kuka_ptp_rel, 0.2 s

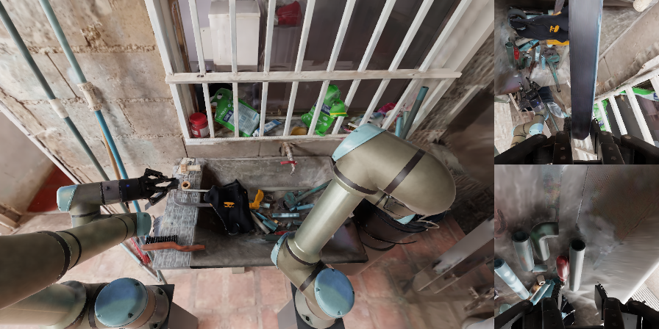R joints 40 -65 122 -98 -75 -132, 324 -369 279, -27 72 -63, -90 4 43, 42. L joints 92 -94 149 -194 -151 56, 361 208 558, 39 -86 -32, 91 30 29, 25. Camera -116 -37 1223, 64 -3 -77, -4 -100 1

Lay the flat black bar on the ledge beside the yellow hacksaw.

R: PTP_REL {A1 -0.13, A2 0.33, A3 0.72, A4 -1.06, A5 -0.11, A6 -0.08}
R: GRIP(41.8)
L: PTP_REL {A1 -0.01, A2 3.03, A3 0.72, A4 -3.82, A5 0.01, A6 0.01}
L: GRIP(0.2)
